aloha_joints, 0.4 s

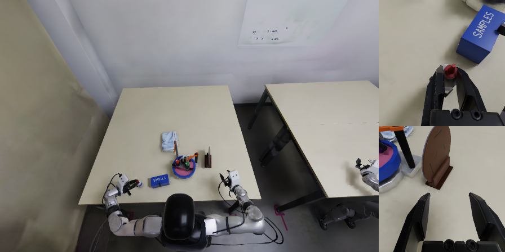R joints -21 -111 61 -19 94 -30 13, 287 -247 134, 86 35 -36, 37 -93 -1, 48. L joints -1 71 9 36 -42 -8 -78, 252 314 81, 58 -63 -52, -74 -67 -2, 16. Camera -65 -41 1072, 62 1 -79, 0 -100 -2
[-0.020, 1.240, 0.149, 0.624, -0.736, -0.136, -1.357, 0.20, -0.371, -1.938, 1.065, -0.336, 1.642, -0.522, 0.219, 0.60]

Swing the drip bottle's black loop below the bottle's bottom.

[-0.023, 1.239, 0.142, 0.629, -0.738, -0.142, -1.357, 0.49, -0.371, -1.938, 1.065, -0.336, 1.642, -0.522, 0.219, 0.61]
